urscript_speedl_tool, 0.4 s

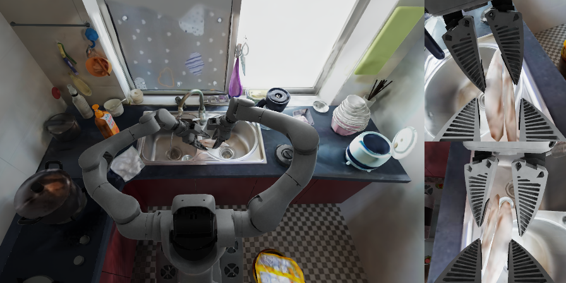R 35 1020 701, -29 95 6, -6 -8 99, 48. L -8 1030 710, 65 75 9, -15 25 -96, 70. Camera 1329, 2 82 57, 100 -2 0

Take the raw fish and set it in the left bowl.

speedl(in_tool([0.000, 0.000, 0.000, 0.00, 0.00, 0.00]), a=5) # right
rq_move(162) # right
speedl(in_tool([-0.001, 0.000, 0.000, 0.00, 0.00, 0.00]), a=5) # left
rq_move(131) # left
